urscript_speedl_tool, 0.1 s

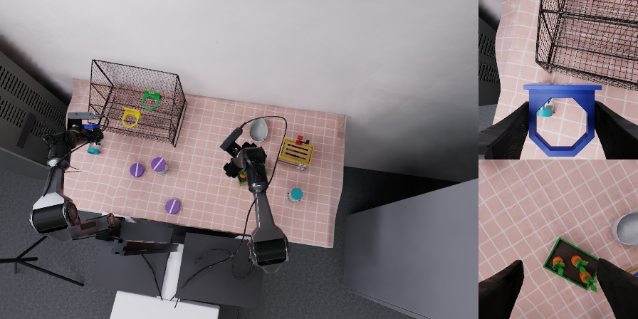R -1 992 302, -19 95 23, 65 -5 76, 76. L -575 1029 422, -12 87 47, 99 11 4, 64. Camera 1212, 1 96 29, 100 -1 0

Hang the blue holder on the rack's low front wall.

speedl(in_tool([-0.075, 0.019, 0.007, -0.05, -0.13, -0.07]), a=5) # right
rq_move(62) # right
speedl(in_tool([0.028, 0.039, -0.001, -0.14, -0.07, 0.14]), a=5) # left
rq_move(197) # left
